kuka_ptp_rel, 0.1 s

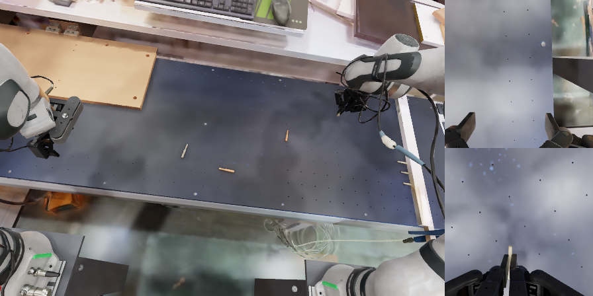R joints -5 38 -1 -104 2 142 20, 646 -516 43, 0 1 -100, -47 -88 -1, 7. L joints 17 -23 -28 -170 -20 149 102, 315 419 130, 0 -1 -100, -100 9 0, 89. Camera 0 1 838, 46 -6 -89, 9 -99 11

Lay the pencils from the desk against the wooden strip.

R: PTP_REL {A1 -3.01, A2 -0.97, A3 1.34, A4 -1.64, A5 -1.52, A6 0.62, A7 -9.55}
R: GRIP(0.2)
